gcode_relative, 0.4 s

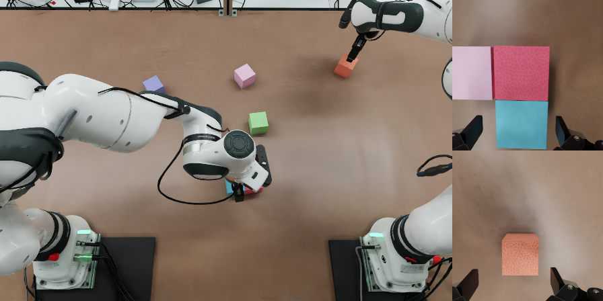R 670 -467 112, 0 0 -100, 86 -51 0, 89. L 176 -18 55, 1 -1 -100, -99 -16 -1, 89. Camera -86 7 1022, 36 1 -93, 1 -100 0

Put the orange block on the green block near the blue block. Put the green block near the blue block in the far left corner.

T1 G91 G1 X0.0 Y0.0 Z0.0 A0.0 B0.0 C0.0 S88.7
T2 G91 G1 X31.3 Y12.4 Z47.0 A0.2 B0.0 C-0.6 S89.2
